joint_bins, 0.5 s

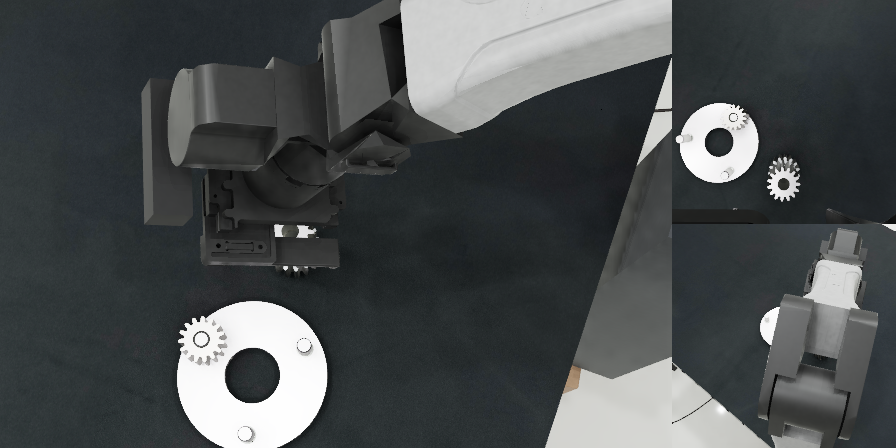R joints 24 109 73 -31 0 0, 362 160 163, 36 16 -92, 41 -91 0, 74. Camera 258 347 916, 9 -24 -97, -94 -34 0

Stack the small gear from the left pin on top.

128 128 128 128 128 128 254
